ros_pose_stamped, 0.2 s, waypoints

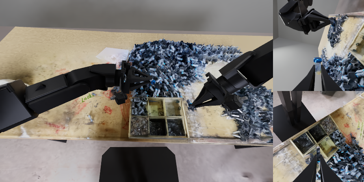R 369 -172 196, -26 58 -77, 60 72 35, 6. L 451 -19 218, 0 -100 -7, -28 7 -96, 11. Base. Camera 216 25 559, 49 -1 -87, -1 -100 1
right_pose: {position: {x: 0.3695, y: -0.1723, z: 0.1959}, orientation: {x: -0.268, y: -0.902, z: -0.257, w: 0.218}}
right_gripper: {position: 0.0060}
left_pose: {position: {x: 0.4511, y: -0.0189, z: 0.2183}, orientation: {x: 0.101, y: -0.726, z: 0.674, w: 0.096}}
left_gripper: {position: 0.0107}
base: {forward: 0.0000, left: 0.0000, turn_left: 0.000}

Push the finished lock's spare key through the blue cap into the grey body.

right_pose: {position: {x: 0.3696, y: -0.1523, z: 0.2159}, orientation: {x: -0.222, y: -0.894, z: -0.300, w: 0.247}}
right_gripper: {position: 0.0006}
left_pose: {position: {x: 0.4514, y: -0.0189, z: 0.2181}, orientation: {x: 0.104, y: -0.724, z: 0.674, w: 0.100}}
left_gripper: {position: 0.0041}
base: {forward: -0.0008, left: -0.0001, turn_left: 0.000}
